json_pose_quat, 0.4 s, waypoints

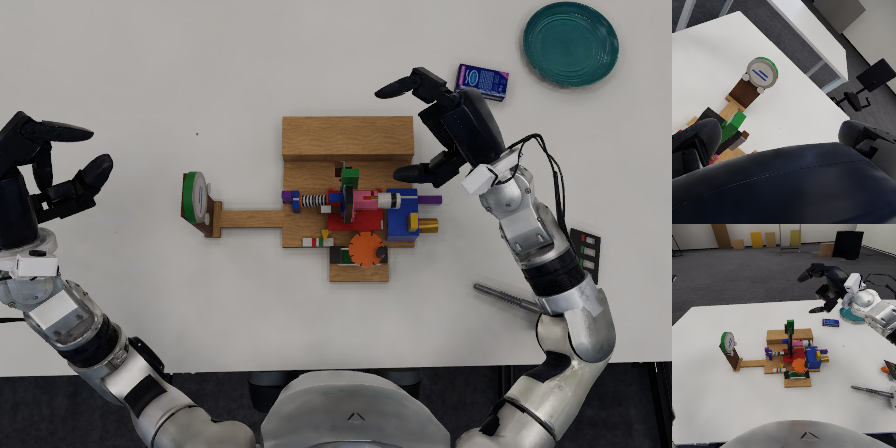R 379 -35 295, -8 94 -32, 72 27 63, 87, tips -24 30 118, -27 133 119, -53 46 56. L 318 262 390, 59 -79 -16, 47 18 87, 24, tips 7 67 123, 13 107 121, 51 52 62. Camera 147 23 832, 22 1 -98, 3 -100 0
{"right": {"position": [0.379, -0.035, 0.295], "rotation": [0.258, -0.300, -0.755, -0.522], "gripper": 0.087, "thumb": [-0.024, 0.030, 0.118], "index": [-0.027, 0.133, 0.119], "middle": [-0.053, 0.046, 0.056]}, "left": {"position": [0.318, 0.262, 0.390], "rotation": [0.648, 0.638, 0.412, 0.046], "gripper": 0.024, "thumb": [0.007, 0.067, 0.123], "index": [0.013, 0.107, 0.121], "middle": [0.051, 0.052, 0.062]}}

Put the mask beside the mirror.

{"right": {"position": [0.386, -0.153, 0.202], "rotation": [0.177, -0.489, -0.754, -0.402], "gripper": 0.094, "index": [-0.027, 0.132, 0.119]}, "left": {"gripper": 0.029, "thumb": [0.007, 0.068, 0.123], "index": [0.013, 0.106, 0.121]}}
